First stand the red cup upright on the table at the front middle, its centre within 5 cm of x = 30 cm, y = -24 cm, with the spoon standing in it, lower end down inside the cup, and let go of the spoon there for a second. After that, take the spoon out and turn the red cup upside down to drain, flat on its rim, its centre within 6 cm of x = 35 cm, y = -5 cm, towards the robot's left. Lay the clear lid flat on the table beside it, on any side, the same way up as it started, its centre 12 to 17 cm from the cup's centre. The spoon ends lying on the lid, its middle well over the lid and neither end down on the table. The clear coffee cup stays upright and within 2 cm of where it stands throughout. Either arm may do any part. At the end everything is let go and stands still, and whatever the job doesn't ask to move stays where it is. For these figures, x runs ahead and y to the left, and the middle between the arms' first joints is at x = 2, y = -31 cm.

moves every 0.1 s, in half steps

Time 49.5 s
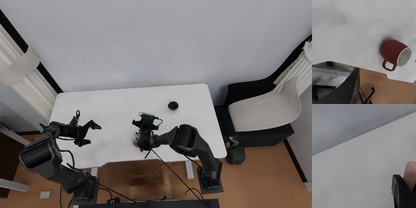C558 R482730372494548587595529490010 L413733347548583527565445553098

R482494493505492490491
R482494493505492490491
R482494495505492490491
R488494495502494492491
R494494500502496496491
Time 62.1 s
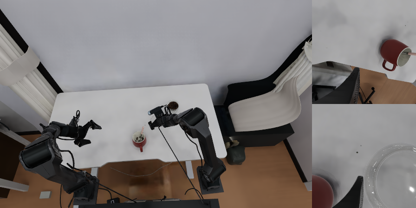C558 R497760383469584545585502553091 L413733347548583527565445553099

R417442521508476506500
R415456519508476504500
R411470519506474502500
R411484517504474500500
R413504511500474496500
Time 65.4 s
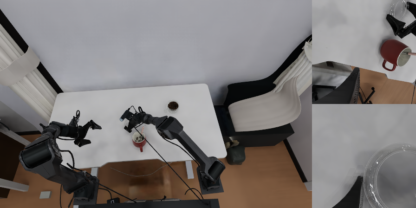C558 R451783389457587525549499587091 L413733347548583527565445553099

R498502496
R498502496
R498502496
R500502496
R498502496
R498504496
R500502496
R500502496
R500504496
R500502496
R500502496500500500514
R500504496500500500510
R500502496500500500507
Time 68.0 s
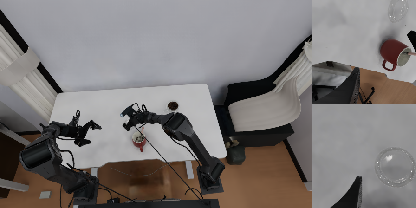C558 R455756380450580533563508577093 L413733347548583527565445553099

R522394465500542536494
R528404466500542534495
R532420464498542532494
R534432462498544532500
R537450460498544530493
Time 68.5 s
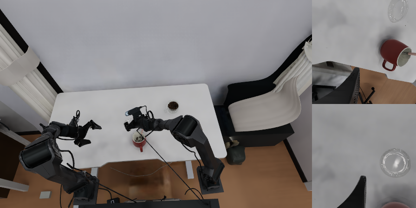C558 R461742371446570548579522557084 L413733347548583527565445553099

R537462460498546528495
R539478458500546526493
R541490458501548524495
R545504457505550520494
R549514455507550518500
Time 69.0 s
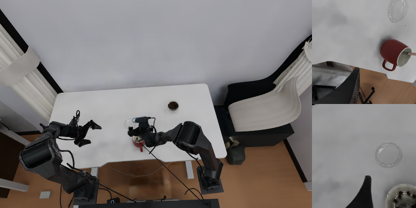C558 R468741361455562564589533531073 L413733347548583527565445553099

R549522457511546513500
R546530463512540507500
R540530470510532503500
R531522480508524502500
R527514484508518500500
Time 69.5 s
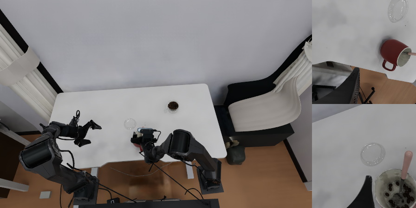C558 R475745353469555578593535513073 L413733347548583527565445553099

R527510486510516501500
R525510488510514499500
R523508489508512500500
R521508489506510500500
R521506491506508500500
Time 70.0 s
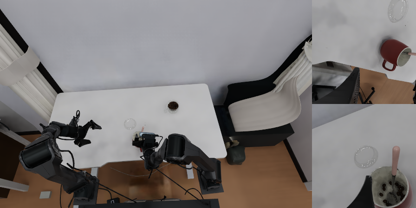C558 R478747351475550583594534508073 L413733347548583527565445553099

R521506491506508498500
R521506491506508498500
R516504495504506498500
R512502499
R508502500
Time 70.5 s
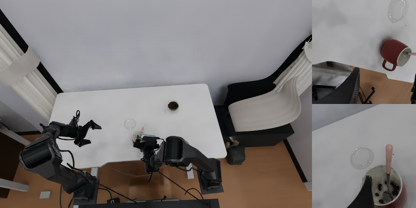C558 R480748349478548585594533506073 L413733347548583527565445553099

R508502500
R506502500
R506500502
R506500502
R506500502
R506500502
R506500502
R506500502
R504500500
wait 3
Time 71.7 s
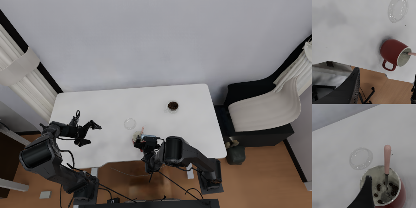C558 R481748349478548585594533506073 L413733347548583527565445553099

R493512522500500498479
R485522545502498498479
R476532567502498498474
R467534574502496498484
R471526554500494500492
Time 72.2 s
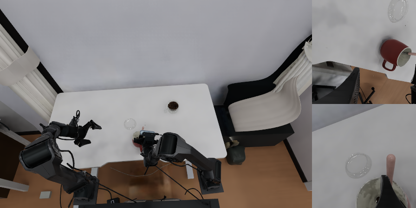C558 R479753359480547586595531505037 L413733347548583527565445553099

R473524544498494500500
R475524541
R476522539
R478520535
R481512521
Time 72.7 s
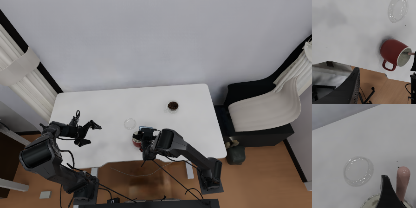C558 R477758367480547586595531505037 L413733347548583527565445553099

R483506511
R488502503498496500463
R488500501498496500463
R488500501500496500478
R488498501500496500492
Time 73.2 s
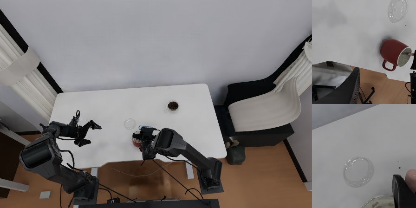C558 R477759367480548586595531505009 L413733347548583527565445553099

R488498501500496500492
R488498501500496500492
R490470505
R492442507
R495402510
R505376512
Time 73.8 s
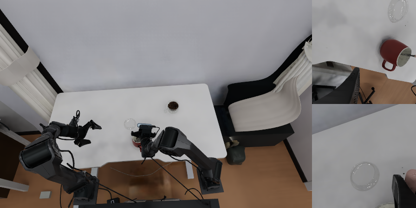C558 R475752368478547585595531508009 L413733347548583527565445553099

R511372511
R513378509
R510422505
R506462500
R502488500
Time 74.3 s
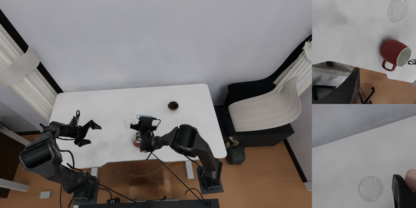C558 R477732370479547586595531507009 L413733347548583527565445553099

R500494500
R498492500
R498492500
R498492500
R498492500
R498492500
R498492500
R498492500
R498492500
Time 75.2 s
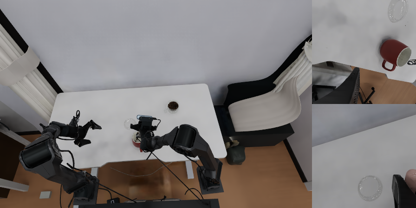C558 R477732370478547585595531507009 L413733347548583527565445553099

R498492500
R500494500
hold
hold
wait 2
R493508512492502507492
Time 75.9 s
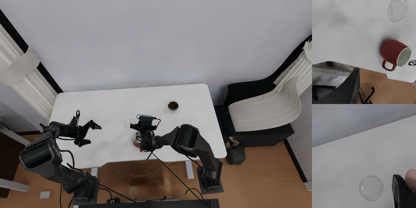C558 R477731370478548585595531507009 L413733347548583527565445553099

R487516521483502517492
R476522533474504528492
R470526538470506534492
R463532542468504536492
R463540544466504536492
